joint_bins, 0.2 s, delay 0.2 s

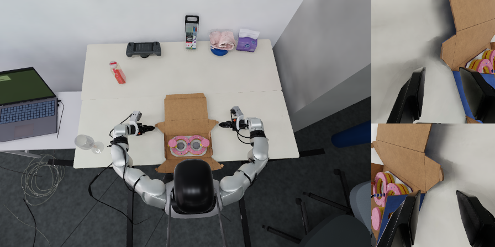R joints -67 -61 58 46 71 54 59, 329 -185 64, 25 71 -65, 32 -70 -64, 39. L joints -69 62 -64 48 -73 51 -59, 327 198 59, 26 -70 -67, -31 -71 63, 40. Camera 34 27 1016, 31 -1 -95, -4 -100 0

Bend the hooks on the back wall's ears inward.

127 129 129 130 127 128 129 126 128 128 128 128 128 128 128 126
